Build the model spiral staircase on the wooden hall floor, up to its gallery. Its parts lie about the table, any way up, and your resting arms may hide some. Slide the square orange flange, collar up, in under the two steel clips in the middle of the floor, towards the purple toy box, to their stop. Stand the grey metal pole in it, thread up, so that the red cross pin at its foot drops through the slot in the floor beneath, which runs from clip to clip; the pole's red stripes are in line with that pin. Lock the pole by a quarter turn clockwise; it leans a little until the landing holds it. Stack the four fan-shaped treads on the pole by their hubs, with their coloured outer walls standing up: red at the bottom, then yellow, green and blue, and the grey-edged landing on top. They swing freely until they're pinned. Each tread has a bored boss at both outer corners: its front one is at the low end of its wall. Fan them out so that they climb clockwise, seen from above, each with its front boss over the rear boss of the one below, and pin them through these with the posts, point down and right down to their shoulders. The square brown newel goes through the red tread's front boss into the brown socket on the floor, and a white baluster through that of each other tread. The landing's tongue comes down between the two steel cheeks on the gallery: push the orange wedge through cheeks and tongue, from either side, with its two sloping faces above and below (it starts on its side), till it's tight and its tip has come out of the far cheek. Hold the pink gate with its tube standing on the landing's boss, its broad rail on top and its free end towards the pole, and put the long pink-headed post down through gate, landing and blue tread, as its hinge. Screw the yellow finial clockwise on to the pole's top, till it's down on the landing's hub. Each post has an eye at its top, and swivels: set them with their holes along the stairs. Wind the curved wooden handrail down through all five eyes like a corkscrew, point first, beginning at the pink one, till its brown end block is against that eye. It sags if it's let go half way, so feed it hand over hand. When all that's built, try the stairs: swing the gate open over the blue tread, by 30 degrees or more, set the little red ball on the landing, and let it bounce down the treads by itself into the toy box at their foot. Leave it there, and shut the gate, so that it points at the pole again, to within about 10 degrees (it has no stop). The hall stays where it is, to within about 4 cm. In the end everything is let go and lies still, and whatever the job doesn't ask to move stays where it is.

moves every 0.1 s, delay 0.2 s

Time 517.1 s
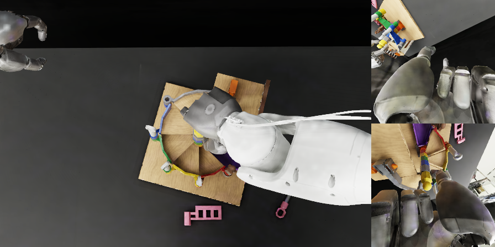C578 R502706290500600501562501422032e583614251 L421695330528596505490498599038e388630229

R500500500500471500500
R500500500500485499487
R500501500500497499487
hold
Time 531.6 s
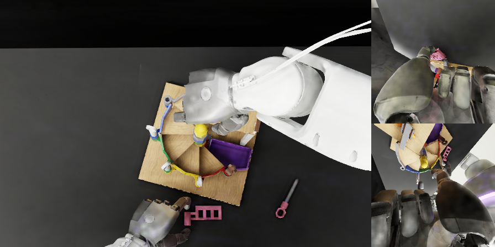C578 R502684290500600501592500460038e582601247 L492754245547588502497499600043e397681195

L502502500e504505490
L501502497
L501501499
hold
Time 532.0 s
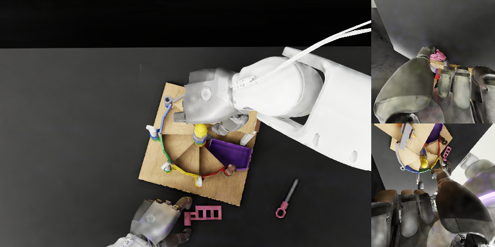C578 R502684290500600501592500460038e582601247 L493755245547588502497499600043e398682193

hold
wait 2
L500500500500500500460
L500500500500500500460
L500500500500500500479
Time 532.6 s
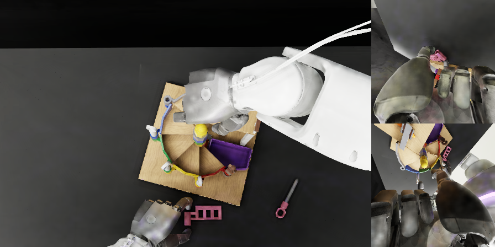C578 R502684290500600501592500460038e582601247 L493755245548588502498499600025e398683193

L500500500500500500479
L500500500500500500479
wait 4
L500496500
L500492500
L499482500
L499486500
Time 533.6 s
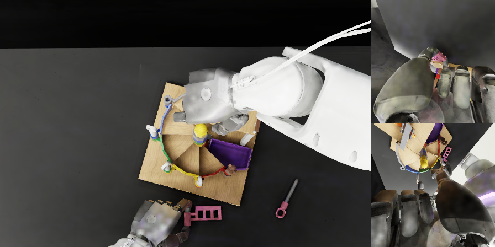C578 R502684290500600501592500460038e582601247 L493753245548588502498499600025e397682193

L499497500
hold
hold
hold
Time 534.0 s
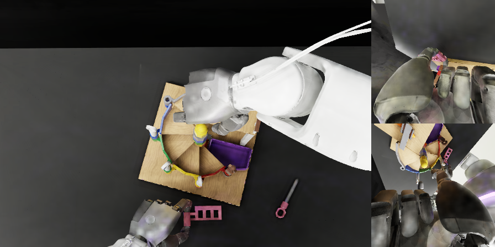C578 R502684290500600501592500460038e582601247 L493749245548588502498499600025e396681193

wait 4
L500500500500500500514
hold
hold
L500500500500500500493
L500500500500500500491
hold
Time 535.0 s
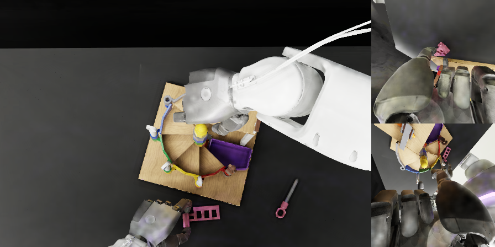C578 R502684290500600501592500460038e582601247 L493749245548588502498499600031e396681193

hold
hold
hold
L500500500500500500520
L500500500500500500520
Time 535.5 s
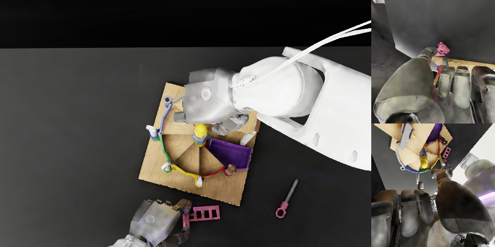C578 R502684290500600501592500460038e582601247 L493749245548588502498499600030e396681193

L500500500500500500509
hold
hold
hold
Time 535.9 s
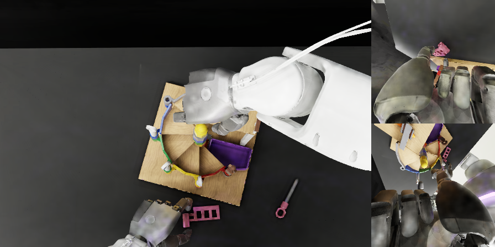C578 R502684290500600501592500460038e582601247 L493749245548588502498499600042e396681193

hold
L500500500500500500512
L500500500500500500512
L500500500500500500506
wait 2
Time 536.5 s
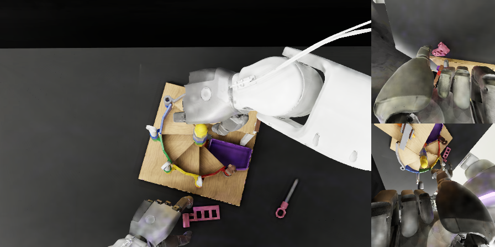C578 R502684290500600501592500460038e582601247 L493749245548588502498499600053e396681193

hold
L499499500
L499498500
L495487500
L490476500
L490479500e489488491
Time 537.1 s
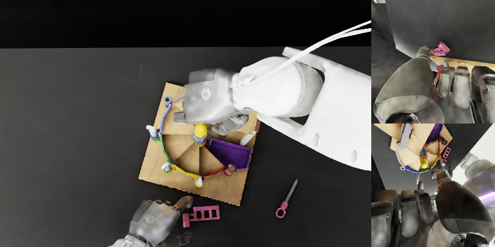C578 R502684290500600501592500460038e582601247 L493747245548588502498499600053e395679192

L492483500e493492490
L497491498
hold
hold
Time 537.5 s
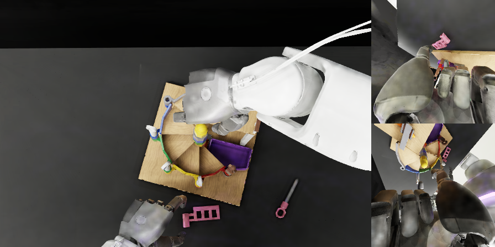C578 R502684290500600501592500460038e582601247 L489739245548588502498498600053e391676190

hold
L499509499500498500500e502503501
L499525498500495500500e507508503
L499527498500495501500e508509504
L500512499e504505502
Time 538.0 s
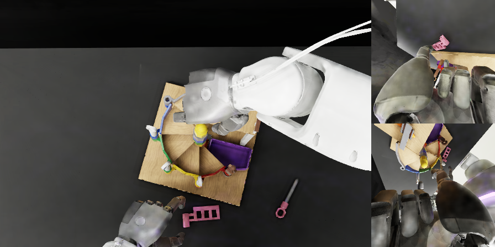C578 R502684290500600501592500460038e582601247 L489745245547588504494499600053e392676191

hold
hold
hold
hold
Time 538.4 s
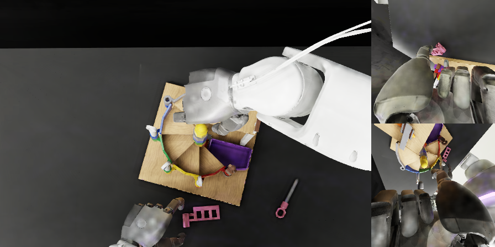C578 R502684290500600501592500460038e582601247 L489748244547588505492499600053e393678191

L501501500
L502502500
L502503500
L501502500e504504491
L501502500501500499495e504505488
L502504498500500499495
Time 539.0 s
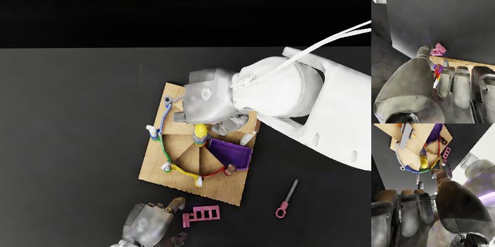C578 R502684290500600501592500460038e582601247 L489748245546588505492498600053e394679191

L502504499
L502503500
L502503500
L501502500e504504491
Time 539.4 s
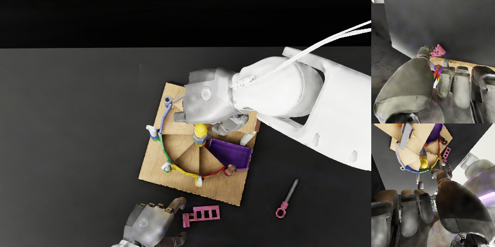C578 R502684290500600501592500460038e582601247 L490750244547588505491498600051e396681188

L501502500500500500496e505504489
L502504497
L502503499
L502503500
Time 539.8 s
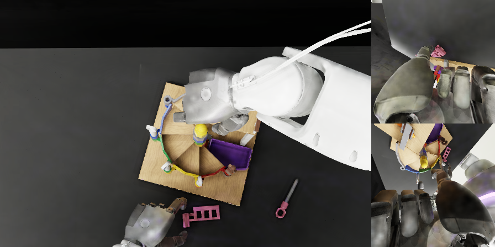C578 R502684290500600501592500460038e582601247 L490751244547588506491498600046e397682186

L502503500
hold
L501502500e504503492
L502503500e505504491
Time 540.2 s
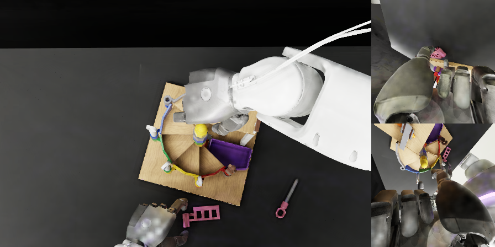C578 R502684290500600501592500460038e582601247 L491752244547588505491498600046e398683185

L503503498
L502503499
L501502499
L501502500
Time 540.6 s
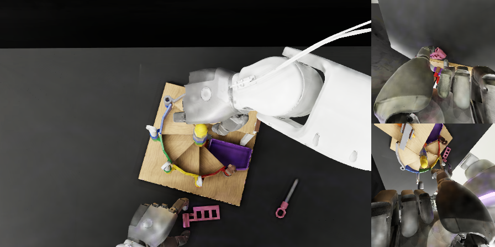C578 R502684290500600501592500460038e582601247 L492753244547588506491498600046e400684183

L502503500
L502503500
hold
hold
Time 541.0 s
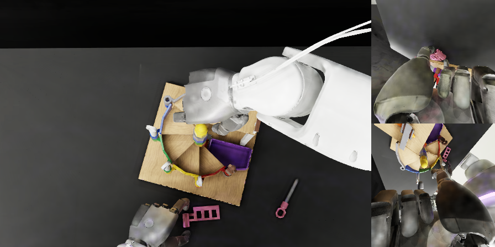C578 R503684290500600501592500460038e582601247 L492755244547588505491498600046e400685183

Le503502495
Le503502495
hold
hold
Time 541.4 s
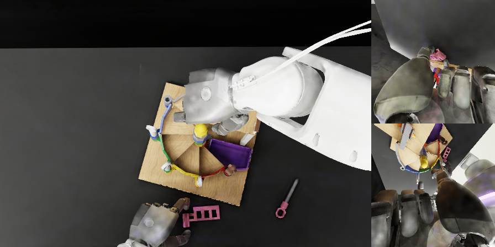C578 R503684290500600501592500460038e582601247 L492755244547588506491498600046e401685182

hold
L500501500500499500460
L500501500500499500460
L500500500500500500476
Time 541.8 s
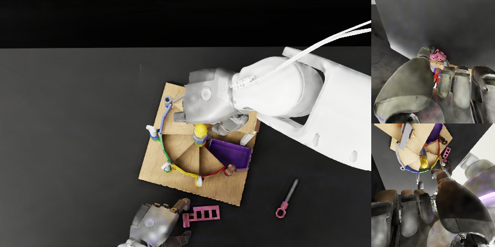C578 R503684290500600501592500460038e582601247 L492755244547588506491498600028e401685182

L500500500500500500476
L500500500500500500476
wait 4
L500497500
L500494500
L499496500
hold
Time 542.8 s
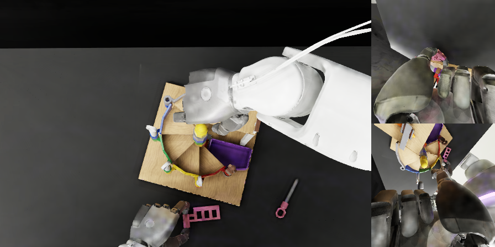C578 R503684290500600501592500460038e582601247 L493753244547588506491498600028e401685182

hold
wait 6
L500500500500500500514
hold
L500500500500500500496
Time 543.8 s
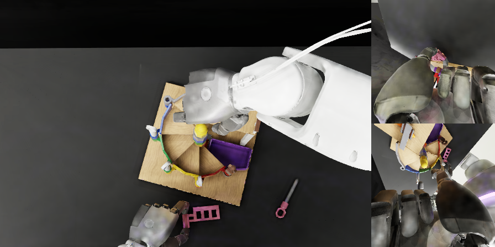C578 R503684290500600501592500460038e582601247 L492753244547588506491498600028e401685182

L500500500500500500490
hold
hold
hold
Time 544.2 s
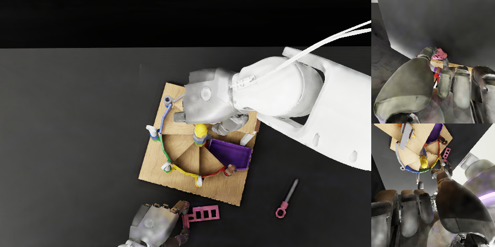C578 R503684290500600501592500460038e582601247 L492753244547588506491498600029e401685182

hold
L500500500500500500519
L500500500500500500519
L500500500500500500508
hold
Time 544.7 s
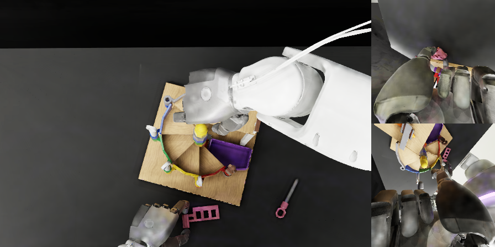C578 R503684290500600501592500460038e582601247 L492753244547588506491498600041e401685182

hold
hold
L500500500500500500513
L500500500500500500513
L500500500500500500506
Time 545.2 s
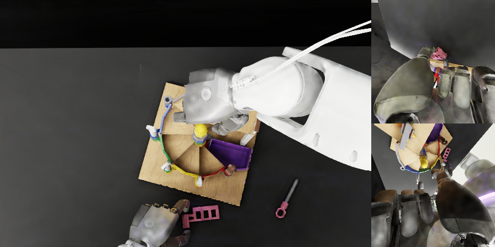C578 R503684290500600501592500460038e582601247 L492753244547588506491498600048e401685182

hold
hold
hold
L500499500
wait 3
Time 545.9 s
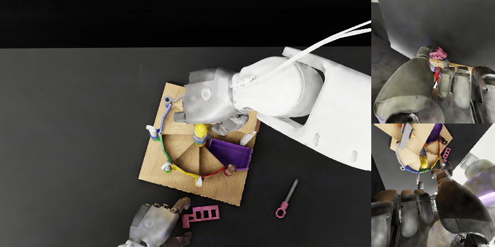C578 R503684290500600501592500460038e583601247 L492753244547588506491498600053e401685182

hold
R505501502500502501500
R509501505499504501500
R511501507499506501500
R512502507499506501500
R512502507499506501500
